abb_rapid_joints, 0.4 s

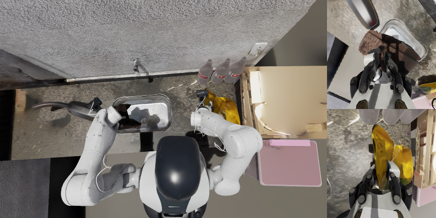R joints -114 87 112 -125 100 37 -10, 416 -206 124, 52 -26 -81, -8 -96 26, 28. L joints 77 75 -84 -128 -101 40 -27, 321 367 267, 21 29 -93, 69 -72 -7, 9. Camera 154 -5 1357, 18 6 -98, 2 -100 -6
T_ROB_R: MoveAbsJ [-114.0,87.2,111.8,-124.7,99.8,36.8,-10.3], vmax, fine, tool0;
T_ROB_R: g_MoveTo 28.0;
T_ROB_L: MoveAbsJ [77.5,74.7,-83.7,-127.8,-101.0,39.7,-27.0], vmax, fine, tool0;
T_ROB_L: g_MoveTo 9.2;

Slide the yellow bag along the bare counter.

T_ROB_R: MoveAbsJ [-114.7,90.4,114.0,-124.2,103.1,36.1,-11.5], vmax, fine, tool0;
T_ROB_R: g_MoveTo 0.0;
T_ROB_L: MoveAbsJ [77.2,78.9,-81.2,-129.0,-106.2,38.7,-24.9], vmax, fine, tool0;
T_ROB_L: g_MoveTo 0.0;
